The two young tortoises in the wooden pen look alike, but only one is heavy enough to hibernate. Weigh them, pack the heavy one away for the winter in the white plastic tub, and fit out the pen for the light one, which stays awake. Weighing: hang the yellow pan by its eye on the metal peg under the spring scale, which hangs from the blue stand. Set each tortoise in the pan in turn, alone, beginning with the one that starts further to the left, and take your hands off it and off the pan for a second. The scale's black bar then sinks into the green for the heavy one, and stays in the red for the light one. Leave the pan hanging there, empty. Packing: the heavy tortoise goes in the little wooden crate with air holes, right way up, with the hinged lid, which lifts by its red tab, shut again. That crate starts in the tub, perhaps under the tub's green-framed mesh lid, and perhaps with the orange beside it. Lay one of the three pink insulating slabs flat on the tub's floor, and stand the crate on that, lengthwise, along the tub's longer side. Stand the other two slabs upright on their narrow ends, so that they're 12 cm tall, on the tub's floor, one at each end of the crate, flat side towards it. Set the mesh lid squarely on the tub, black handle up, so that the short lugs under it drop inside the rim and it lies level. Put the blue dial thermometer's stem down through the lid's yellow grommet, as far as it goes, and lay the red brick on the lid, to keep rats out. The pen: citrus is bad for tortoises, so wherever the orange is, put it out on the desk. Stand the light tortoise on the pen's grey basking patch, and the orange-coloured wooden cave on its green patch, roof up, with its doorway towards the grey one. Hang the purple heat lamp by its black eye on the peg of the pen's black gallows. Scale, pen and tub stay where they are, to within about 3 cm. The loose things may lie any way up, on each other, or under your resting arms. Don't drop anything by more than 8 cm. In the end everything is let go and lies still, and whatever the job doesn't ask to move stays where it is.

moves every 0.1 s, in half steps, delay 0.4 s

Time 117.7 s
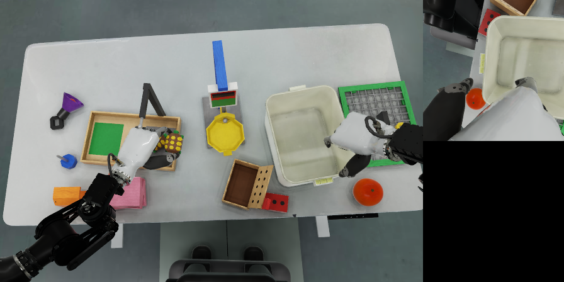C573 R568684291491598481472515595060e612593232 L470710307564571531471486595052e394662224

L545472511
L541478511500504498490
L541486513500502502490
L547482514500502500490
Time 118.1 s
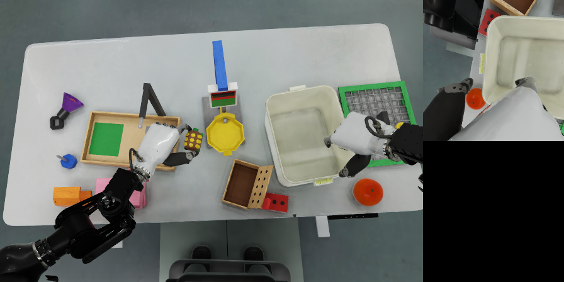C573 R568684291491598481472515595060e612593232 L483707309565571528474486595052e400665231

L529486508
L522494506502502502490e522516502
L522502506502502504490e524520500
L524502506500502500490
